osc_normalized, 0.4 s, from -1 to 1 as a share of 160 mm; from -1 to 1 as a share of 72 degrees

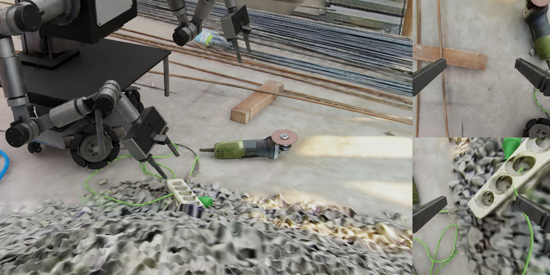R 389 -221 165, 48 22 -85, 5 -97 -22, 92. L 394 408 291, 29 2 -96, 0 -100 -2, 92. Camera 1131 -1606 1196, -35 78 -51, 91 41 0

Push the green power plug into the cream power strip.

[0.245, 0.158, -0.081, -0.182, 0.094, 0.031, -1.00, 0.000, 0.000, 0.000, 0.000, 0.000, 0.000, -1.00]
